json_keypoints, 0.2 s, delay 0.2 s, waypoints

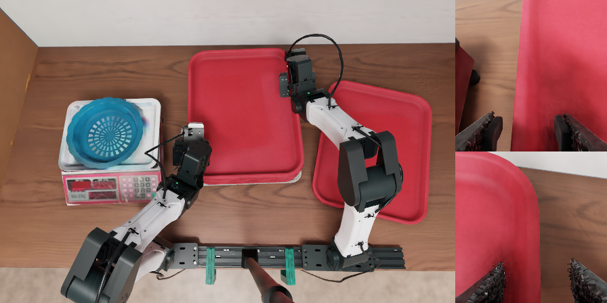R 549 -146 116, 75 -8 -65, 5 -98 18, 42. L 336 175 117, 84 13 -53, 4 -98 -18, 37. Camera 32 45 916, 31 2 -95, 1 -100 -2
{"right": {"points": [458.4, -136.4, 194.4, 547.0, -115.4, 110.2, 550.3, -176.3, 121.3]}, "left": {"points": [235.4, 158.8, 180.8, 336.8, 146.8, 111.6, 334.5, 202.4, 121.8]}}

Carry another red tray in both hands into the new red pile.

{"right": {"points": [457.8, -133.8, 193.6, 546.8, -124.0, 111.2, 548.7, -162.9, 118.2]}, "left": {"points": [235.5, 158.6, 181.5, 336.5, 154.9, 113.8, 334.7, 194.3, 120.9]}}
